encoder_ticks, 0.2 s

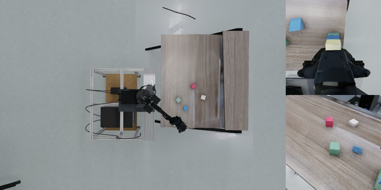R joints -39 6 24 1 61 -41, 233 -178 81, 0 0 -100, 1 -100 0, 29. Camera 55 17 1978, -3 0 -100, 100 1 -3
1608,2114,2316,2062,2738,1586,29

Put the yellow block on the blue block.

1609,2118,2318,2063,2741,1579,44
